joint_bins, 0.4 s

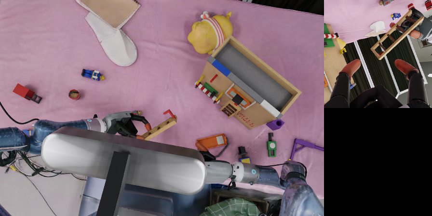R joints 46 -86 -12 -51 46 -110 143, 284 -104 218, 70 62 -36, -50 78 37, 61, tips 29 91 128, 23 142 141, 4 69 73, -14 77 67, -32 79 67. L joints -46 -73 -22 -100 -25 2 19, 309 36 163, -29 -96 0, 63 -19 -76, 47, tips -17 89 124, -3 130 151, 7 71 81, 25 77 72, 45 80 77. Camera 228 -36 1111, 18 4 -98, 20 -98 0

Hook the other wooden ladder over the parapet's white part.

135 141 143 113 151 139 199 147 128 128 128 128 128 128 128 128 128 128 128 128 128 128 128 103 128 160 164 104 60 83 0 128 128 128 128 128 128 128 128 128 128 128 128 128 128 128
